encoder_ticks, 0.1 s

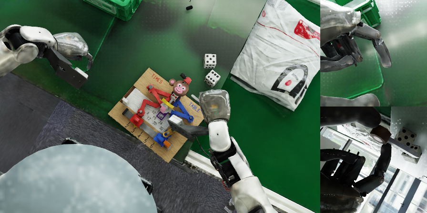R joints -50 -14 75 -63 54 -2 15, 480 -74 89, 42 7 -90, 72 58 38, 24, tips 91 100 104, 39 138 133, 15 103 70, -4 109 76, -20 104 68. L joints -34 49 -34 -93 -24 -47 -6, 375 314 166, -26 -16 -95, -89 43 17, 38, tips 96 -103 97, 41 -149 134, 15 -102 70, -3 -112 70, -17 -107 70. Camera 141 -94 1157, 24 13 -96, 47 -88 0
1478,1888,2905,1336,2663,2020,2218,24,91,100,104,39,138,133,15,103,70,-4,109,76,-20,104,68,1658,2611,1660,985,1770,1516,1974,38,96,-103,97,41,-149,134,15,-102,70,-3,-112,70,-17,-107,70

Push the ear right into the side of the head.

1498,1905,2876,1356,2714,2017,2204,0,91,100,104,39,138,133,15,103,70,-4,109,76,-20,104,68,1658,2611,1660,985,1770,1516,1974,43,96,-103,97,41,-149,134,15,-102,70,-3,-112,70,-17,-107,70
